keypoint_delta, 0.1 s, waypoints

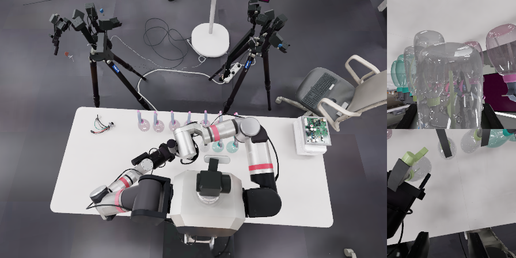R -37 1023 211, 0 100 0, 96 0 -29, 42. L -121 1230 297, 62 53 58, -64 -10 76, 65. Camera 1386, 0 95 32, 100 0 0

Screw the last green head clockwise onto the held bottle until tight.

R500500500499500500499500499 L528521513465482510435472597
